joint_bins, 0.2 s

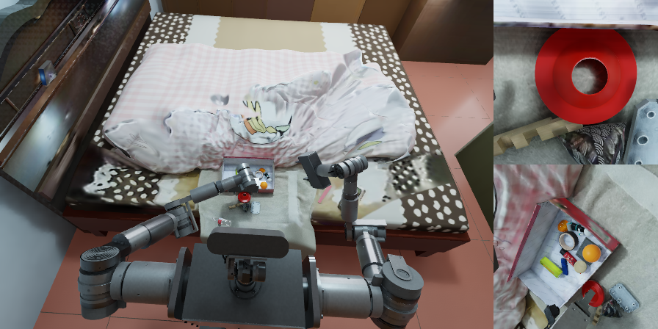R joints 147 -79 -100 -100 34 117 82, 542 -226 272, 51 26 -82, -66 -49 -57, 80. L joints -131 -107 155 -67 -23 96 -69, 519 39 55, 13 0 -99, 5 -100 1, 80. Camera -112 5 1263, 56 2 -83, 6 -100 2

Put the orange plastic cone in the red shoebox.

128 128 128 128 128 128 128 254 134 124 121 133 139 126 135 254
